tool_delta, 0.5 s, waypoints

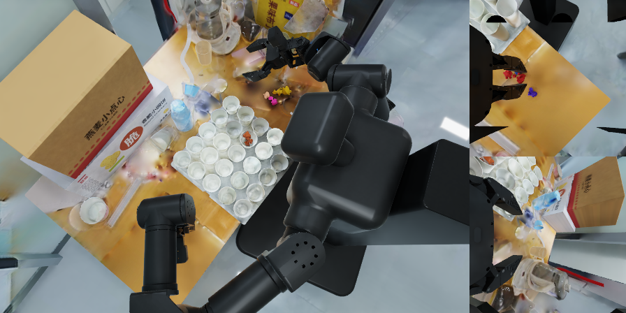R 32 1023 667, -81 57 12, 15 1 99, 108. L -181 1118 63, 0 100 0, -100 0 -10, 33. Camera 1184, 0 96 28, 100 0 0

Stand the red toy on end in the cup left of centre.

L486489460525504461467
